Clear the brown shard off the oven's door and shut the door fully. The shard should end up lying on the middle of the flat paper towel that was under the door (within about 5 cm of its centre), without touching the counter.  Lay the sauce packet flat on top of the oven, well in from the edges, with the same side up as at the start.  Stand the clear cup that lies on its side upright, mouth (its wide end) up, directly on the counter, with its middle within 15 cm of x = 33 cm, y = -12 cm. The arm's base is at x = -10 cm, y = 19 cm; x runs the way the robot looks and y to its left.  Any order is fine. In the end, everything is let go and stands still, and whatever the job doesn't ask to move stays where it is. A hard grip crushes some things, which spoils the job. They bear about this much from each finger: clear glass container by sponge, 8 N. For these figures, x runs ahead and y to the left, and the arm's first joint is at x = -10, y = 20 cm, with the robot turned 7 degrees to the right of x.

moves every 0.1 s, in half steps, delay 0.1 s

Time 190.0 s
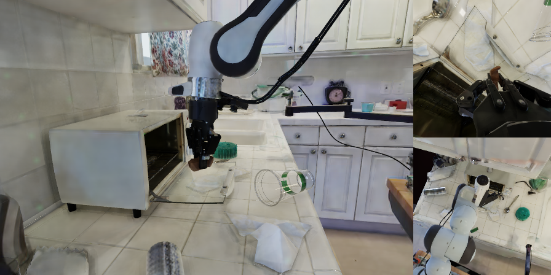C514 R494559402491599494555500417025e597431382

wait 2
R529500511500504500490
R556502521500510500490
R580502529500514500490
R601498533500516500490
R616492532500516500490
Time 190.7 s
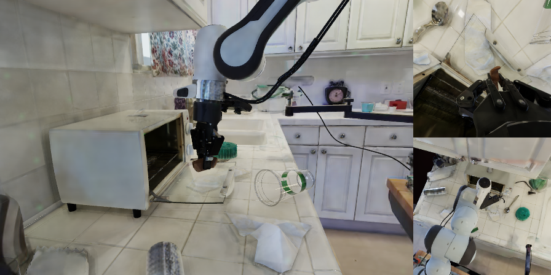C514 R499561407491599494550499413025e599430383

R618486529502516500490
R620484527502514500490
R620484525502514498490
R616486522502514498490
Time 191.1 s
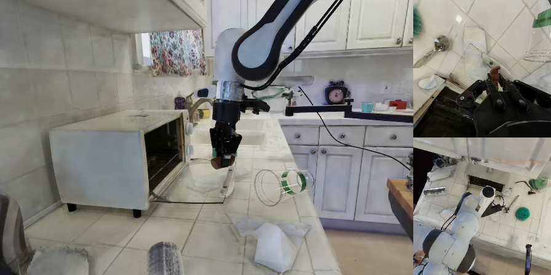C514 R513561413491599494543499410025e605425383

R614500522502514500490
R613512520504514500490
R587510510504510500490
R570526502502506500490
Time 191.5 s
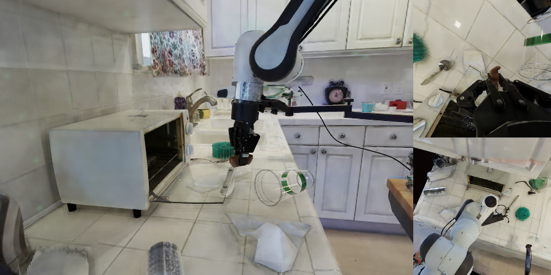C514 R526563418490599495536499407025e610422382

R553532497
R542536498
R534540499
R526540498
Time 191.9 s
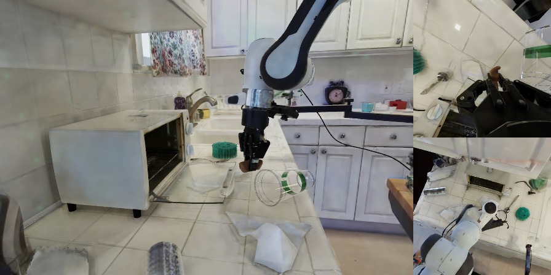C514 R531568418490599496534499406025e610422383

R520536498
R516530497
R516524497
R514520497
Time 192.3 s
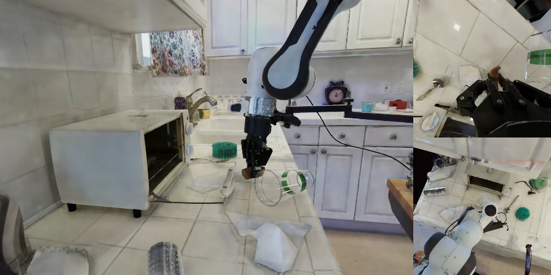C514 R532573418490599495534499406025e608424386

R514520497
R514520497
R514516497
R512510497
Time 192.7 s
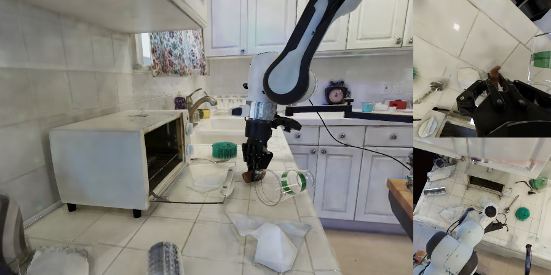C514 R533576418490599495533499406025e607426387

R510504497
R510500497
R510500497
R510500497
R510500495
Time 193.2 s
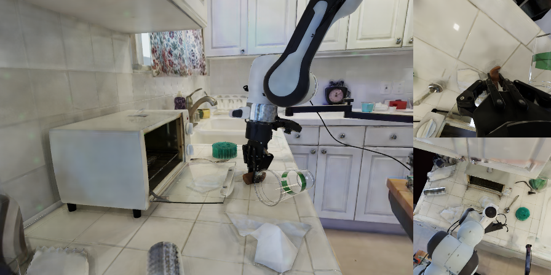C514 R533577418490599495534499406025e607426387

R510500497
R508498497
R506498499
R506498497
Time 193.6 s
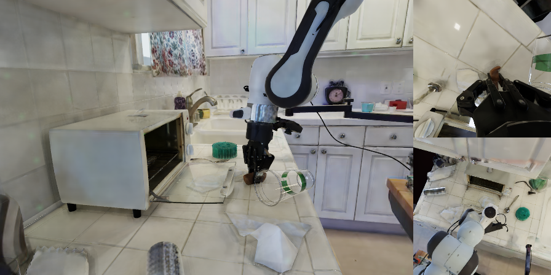C514 R533577418490599496535500406025e607426387

R506498497
R506498497
R504498496
R500498498500502498524
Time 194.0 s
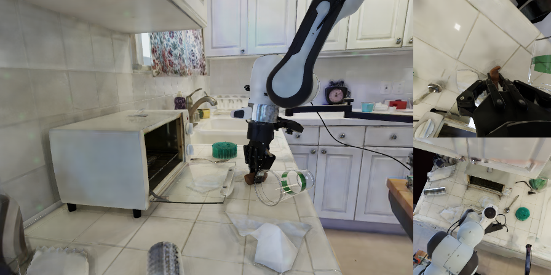C514 R534577418490599496535500406025e607426387

R498498498500502500524
R498498498500502500524
R496496500500502500517
R496496500500500500509
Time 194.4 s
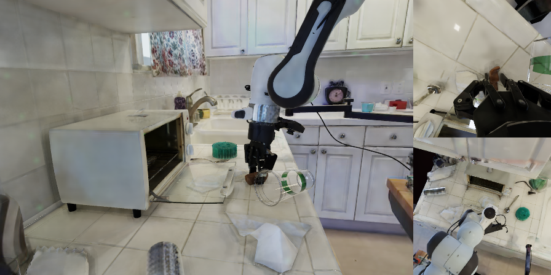C514 R535577418490599496534500406049e608426387

R496496502
R496496500
hold
hold
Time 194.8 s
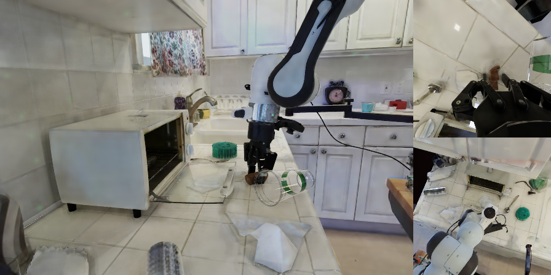C514 R534576418490599496535500406050e608425387

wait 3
R498460500
R496420498
R474394480508502501539
R453384464514506501539
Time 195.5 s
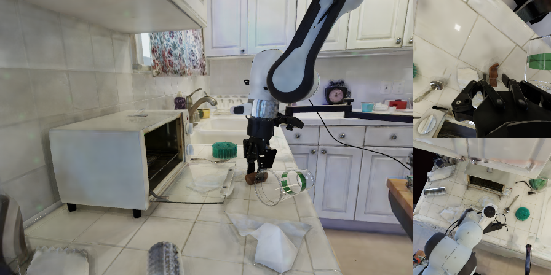C514 R533572418490599497535500406051e609423384

R443402447518508502536
R441426437522508502527
R445446441522508502519
R451466441524510502510
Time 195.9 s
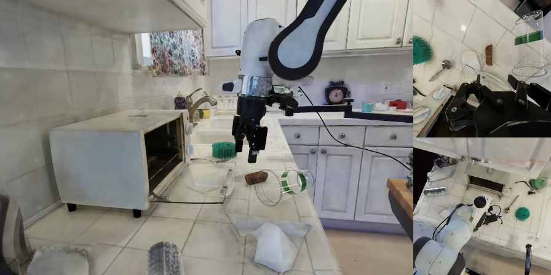C514 R522556408488599508532511406087e614417373

R453474442528510502500
R456482450526510502500
R457488442528510502500
R455494440532512503500
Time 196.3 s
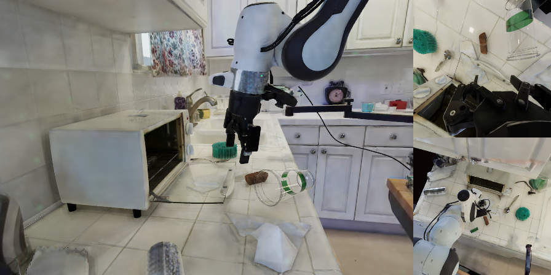C514 R517552399487597520529523407088e613416368

R461498446530512503500
R459504440532512505500
R458512436534512505500
R459516444532510505500
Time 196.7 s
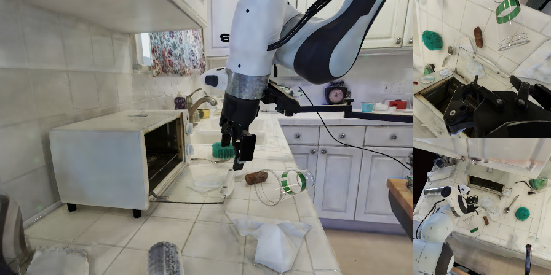C514 R513551389487592536523538411088e611417362

R455530442534512503500
R451540443536512503500
R457540462528508502500
R458556472526508502500
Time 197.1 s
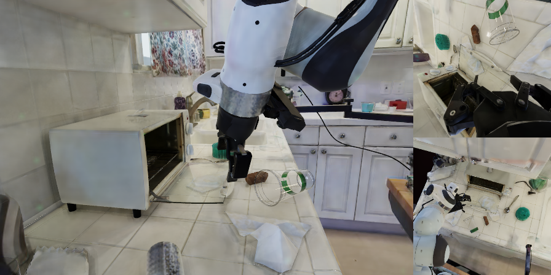C514 R508552377487583554517556419088e605420356

R463564489522508502500
R466564497522506502500
R470564499518504500500
R474558502514504499500
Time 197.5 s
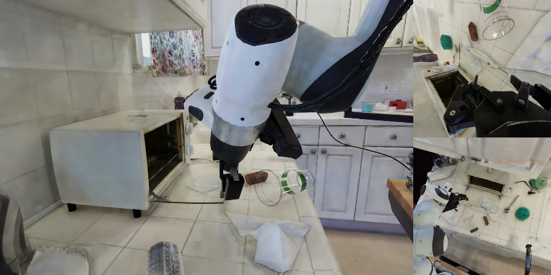C514 R506558375487577563513564424088e597425352

R476552502512504499500
R478544504510502499500
R480540502508502499500
R484538503508500499500
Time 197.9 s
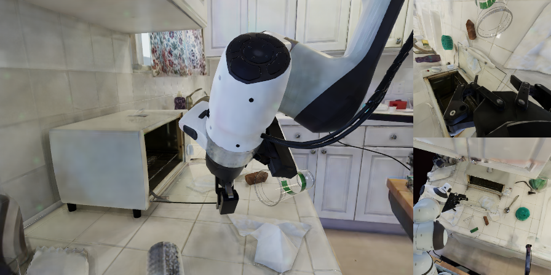C514 R504563375488574567512568427088e592429351

R486538503508500499500
R486538501508500499500
R488534501506500499500
R490528501
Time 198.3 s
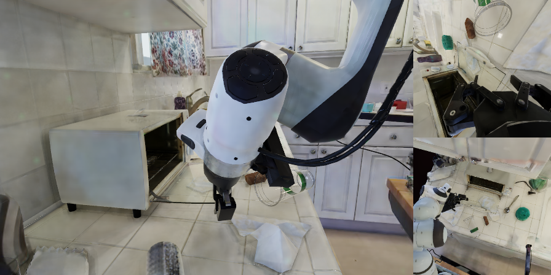C514 R503565375489572569511570429088e590431350

R490522501
R492520501
R492518501
R494518501
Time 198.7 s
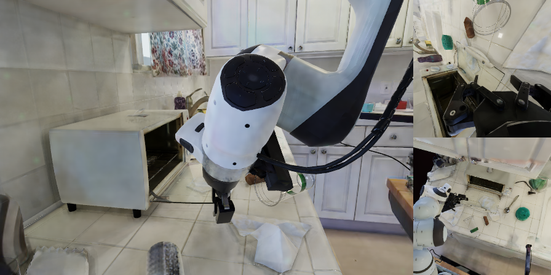C514 R503566375489571569511570429088e589433349

R494518501
R496514500
R496508500
hold
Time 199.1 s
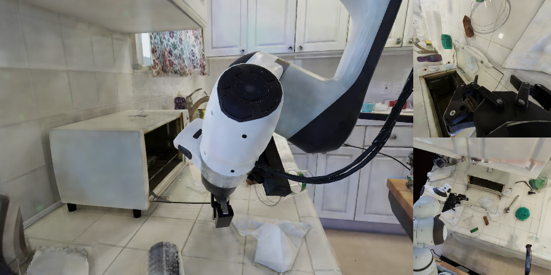C514 R502568375489571570512570430088e588434349

hold
R502496500
R502496500
R504496500
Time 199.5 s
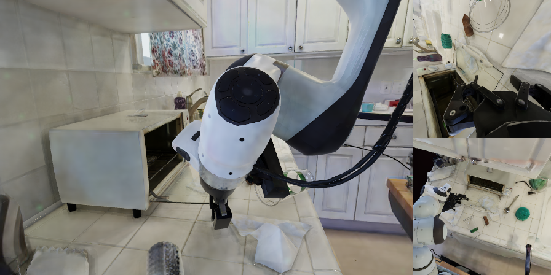C514 R502569375489571570512571430088e587435349

R504496500
R504496500
R504496500
R504496500
R504496500
R504496500
R504496500
R504498500
R504498500
R504500500
R504500500
R503500516
R499500532
R494500544
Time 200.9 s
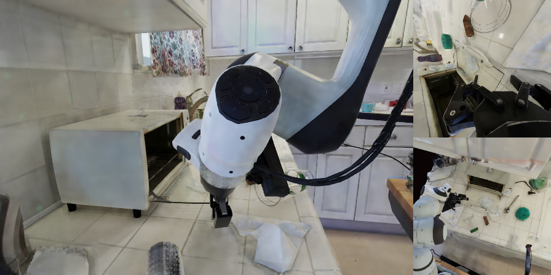C514 R502568377489570570511571431088e588434349

R492502547
R491502537
R490500525496496500500
R495484512496494500500
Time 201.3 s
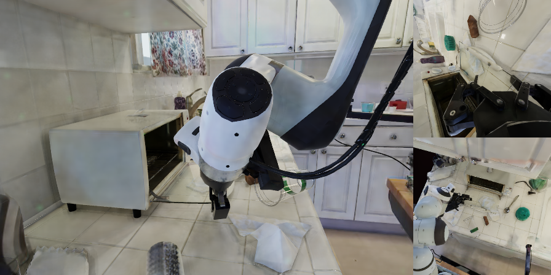C514 R502568383490570571510572431088e588434350

R499468510496494500500
R497438510
R495416512
R481394514496488498500
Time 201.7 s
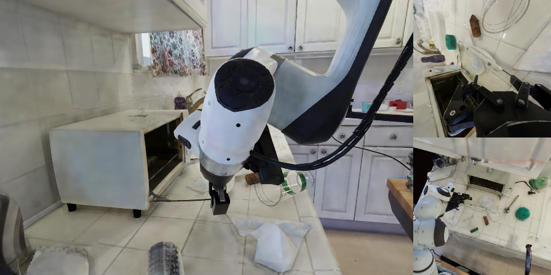C514 R501562383488570571511572431088e591431351

R469380515496480498500
R450378520496472496500
R436382520496468496500
R418394523496466496500
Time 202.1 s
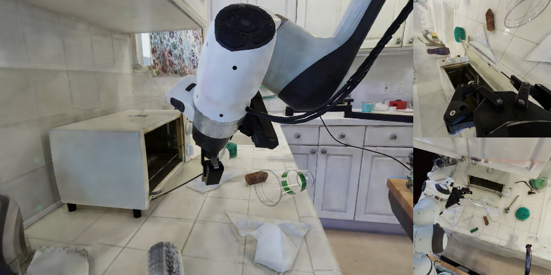C514 R495547384481569569517572433088e597425352

R400404523496464498500
R388424522496466500500
R384444520496468500500
R396464513498472500500
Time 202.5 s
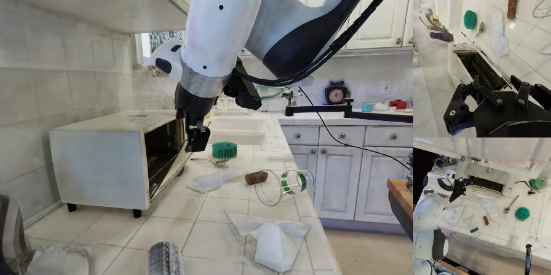C514 R485533387471570565528571436088e601422355

R403482509498480500500
R409494506498488500500
R413502504496492500500
R428510502494494499500
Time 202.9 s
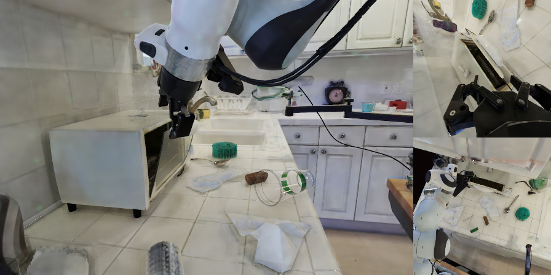C514 R474526390466569564533572440088e599423356

R436514502494496499500
R442518501494496497500
R444518499494498497500
R446518499494498497500
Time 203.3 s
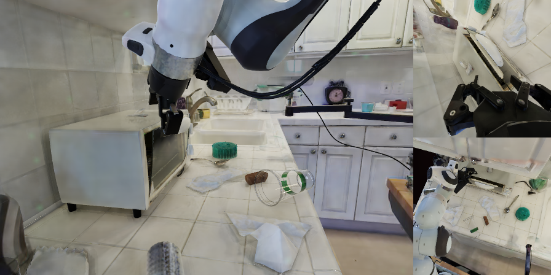C514 R469526391465569563534572440088e596426357

R448518499494498497500
R450518500494498497500
R452518500
R458516498
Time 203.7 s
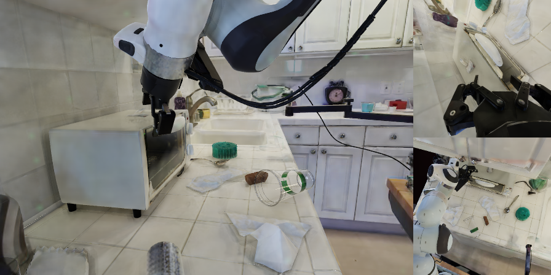C514 R466526391465569563534572440088e594428357

R464518499
R470518497
R474518496
R478516496
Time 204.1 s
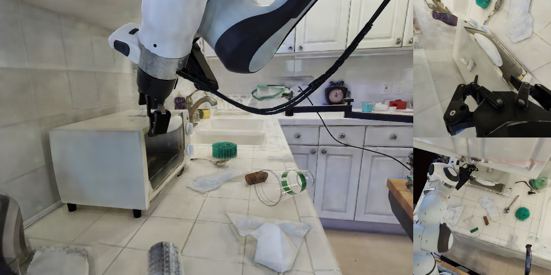C514 R464526391465569563534572440088e593429357

R478516496
R480514498
R484510501
R484506501
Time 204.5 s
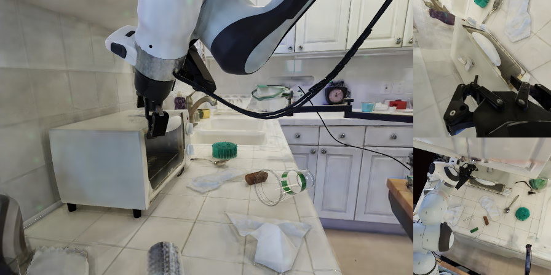C514 R463527391466571562536570439088e592430357

R484504501
R484504501
R484504501
R514504497
R545504494
R573504490
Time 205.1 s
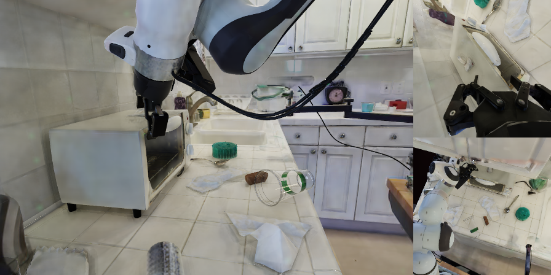C514 R464528391467571562536570438088e592430358

R573502490
R591500494496500504500
R606500499492500503500
R614504504490500501500
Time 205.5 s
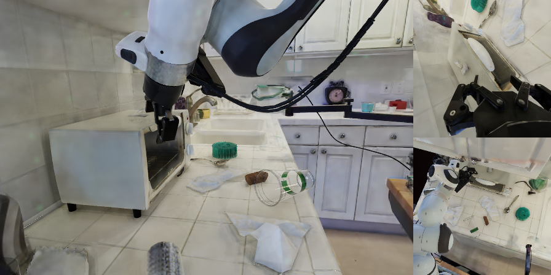C514 R471530390468573561537569437088e595427358

R621516517484500499467
R620524525478502496467
R620534529472504494470
R618538533471504491479
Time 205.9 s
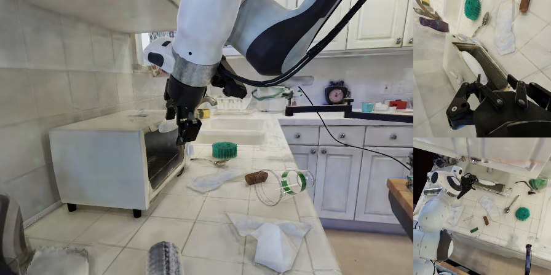C514 R481534393471577556537564432071e601423360

R616540532471502489489
R612540530471502489500
R589526516479500492500
R587524516477500492500
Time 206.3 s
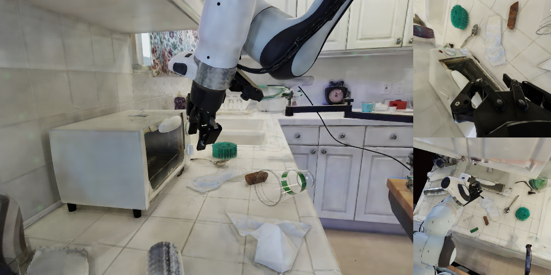C514 R495542401478587545539550423055e605420364

R591528514475500492500
R599534521473502492500
R583522515480500494500
R585524516478502494500
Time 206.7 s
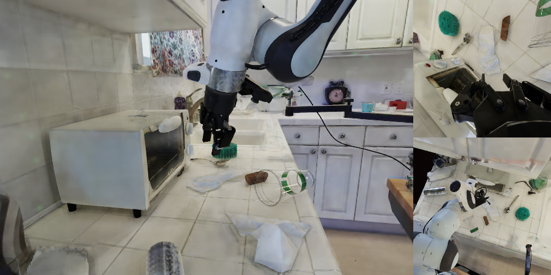C514 R503547405483592536540539417055e606420367

R587526514476502494500
R595532517473502492500
R579522513480500494500
R579524515480502494500
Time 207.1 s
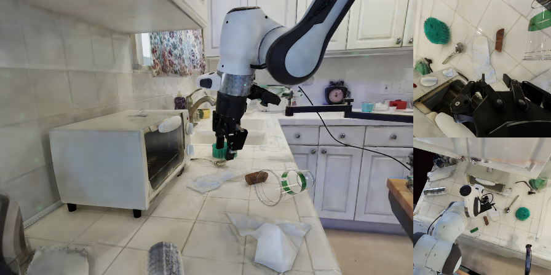C514 R513554410490597523541525412055e608420371

R581528515480502494500
R587534518477502492500
R575528515482502494500
R569526514484502495500
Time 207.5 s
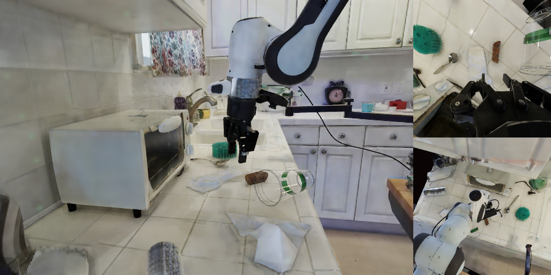C514 R521558414493599514540516410055e609420374

R562524508487502493500
R558522503487502493500
R554520503489502493500
R550516500491502493500
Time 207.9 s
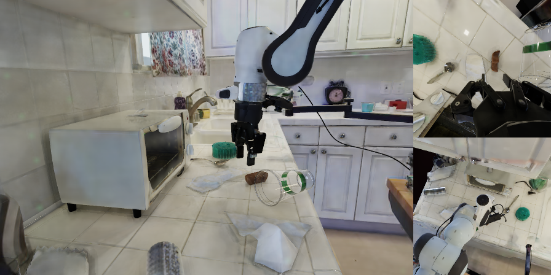C514 R527562417496600506540507409055e610420377

R544512500493502493500
R542510498493502493500
R538508497494502495500
R536506497494502495500
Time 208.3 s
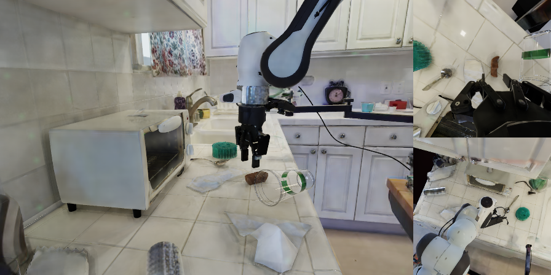C514 R531564419498600502539503408055e610421379

R536506499494502495500
R532504497496500496500
R529502495
R525500492
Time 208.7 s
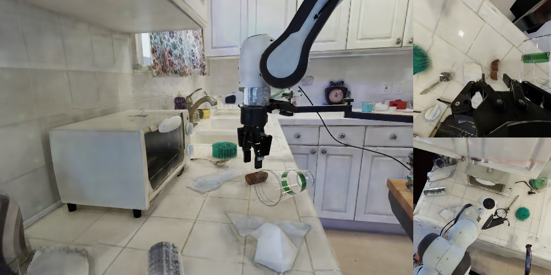C514 R532565420499600500540501408055e610421380

R523498490
R523498492
R523496492
R521496494
R519496494
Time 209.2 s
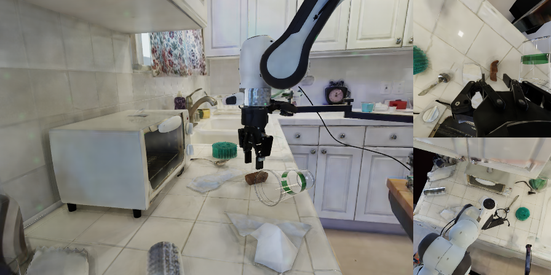C514 R533566419500600500540500408055e610421380

R514492495
R510490497
R504490498
R502494500
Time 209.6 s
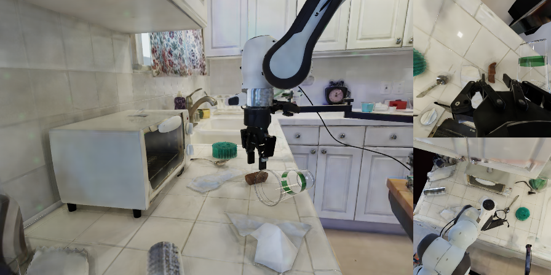C514 R535566418500600500539500408055e611421380

hold
hold
hold
R498504502
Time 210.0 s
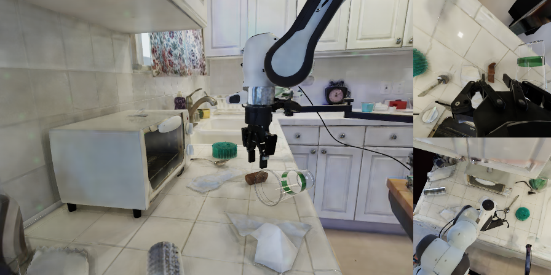C514 R536565418500600500539500408055e611421380

R498502502
R498502502
R498502502
R498502502
R498502502
R498502502
R498502502
R498502502
R496502500
R496502500
R494520499
R492538499
R490550499
R484558501
R482554504
R481548506
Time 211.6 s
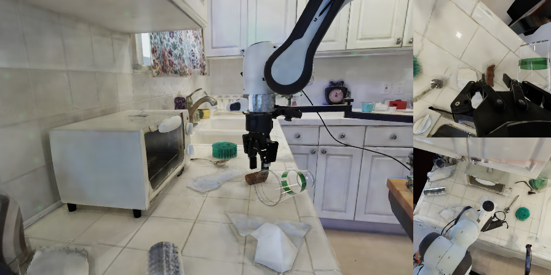C514 R536571417501600498539498408055e609422381

R483538509
R483528511
R485518511504500502460
R485510509504500502460
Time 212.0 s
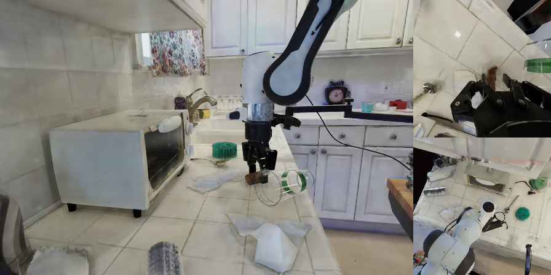C514 R536576417501600498539497408053e605425384

R485506509506500503460
R487504509506500503460
R487504507506500503465
R490504505504502502474
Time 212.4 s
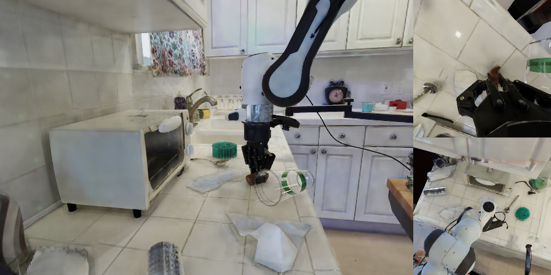C514 R535576418501600499539498408026e605426384

R494504503502502502474
R496504502500500502474
R498504502
R500504502
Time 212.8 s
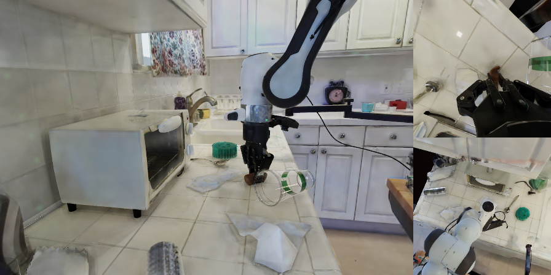C514 R534576418500600500539500408025e605426384

R500504500
R500504500
R495460508
R491414513
R493416511
R502426502
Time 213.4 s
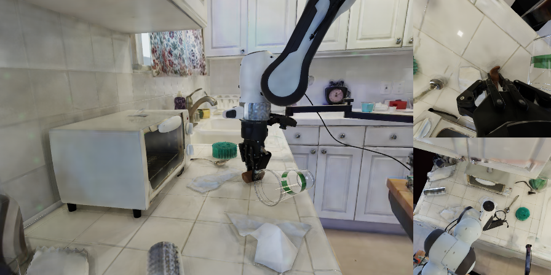C514 R532574420499600501538501408025e605426384

R513446493
R517466485496498496490
R518476483494498495490
R520478484494498495490
